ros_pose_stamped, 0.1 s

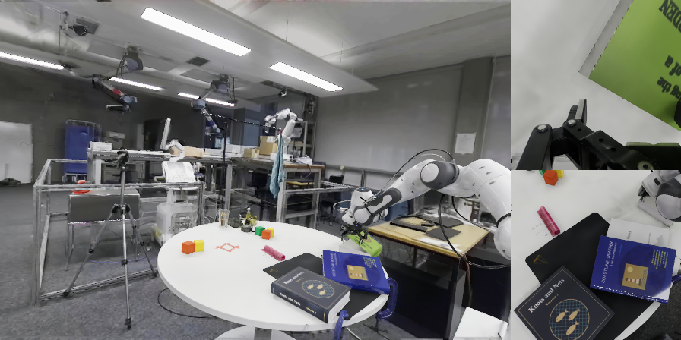R 687 -407 78, 21 -26 -94, -80 -60 -2, 87. Camera 68 939 549, 73 -67 -7, -67 -74 8
pose: {position: {x: 0.6874, y: -0.4073, z: 0.0782}, orientation: {x: 0.880, y: -0.443, z: 0.155, w: 0.069}}
gripper: {position: 0.0874}

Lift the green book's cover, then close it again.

pose: {position: {x: 0.7016, y: -0.4071, z: 0.0602}, orientation: {x: 0.887, y: -0.434, z: 0.146, w: 0.055}}
gripper: {position: 0.0876}
